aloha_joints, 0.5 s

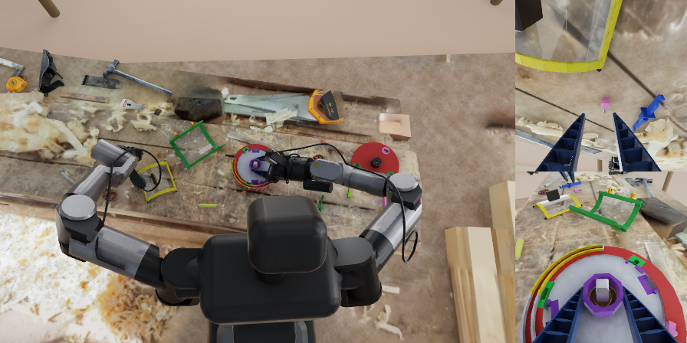R joints -59 -60 82 -100 42 -8 13, 397 9 56, 28 82 -50, 94 -33 -1, 45. L joints -79 88 -100 -88 -98 -42 27, 438 497 61, 30 19 -93, -56 83 -1, 33. Camera -14 33 1271, 30 -2 -95, -5 -100 1
[-1.373, 1.532, -1.748, -1.541, -1.716, -0.740, 0.476, 0.33, -1.025, -1.039, 1.423, -1.752, 0.730, -0.132, 0.231, 0.44]

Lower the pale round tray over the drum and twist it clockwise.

[-1.373, 1.532, -1.748, -1.541, -1.716, -0.740, 0.476, 0.33, -1.152, -1.052, 1.654, -1.906, 0.653, 0.230, 0.292, 0.00]
